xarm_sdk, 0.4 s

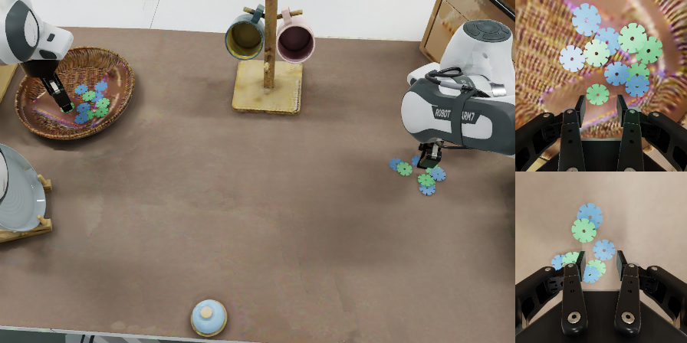R 575 -297 31, -1 1 -100, 98 -21 -1, 44. L 685 525 39, -1 0 -100, -78 -63 1, 44. Camera 3 -4 869, 52 6 -85, 7 -100 -3
right.set_servo_cartesian([574.5, -297.0, 30.9, -179.6, -0.3, 77.9])
right.set_gripper_position(425)
left.set_servo_cartesian([685.3, 525.2, 38.6, 179.4, 0.2, -51.2])
left.set_gripper_position(422)

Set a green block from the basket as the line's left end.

right.set_servo_cartesian([579.6, -294.9, 13.9, -179.6, -0.2, 77.8])
right.set_gripper_position(426)
left.set_servo_cartesian([689.3, 526.2, 22.6, 179.5, 0.2, -54.6])
left.set_gripper_position(425)
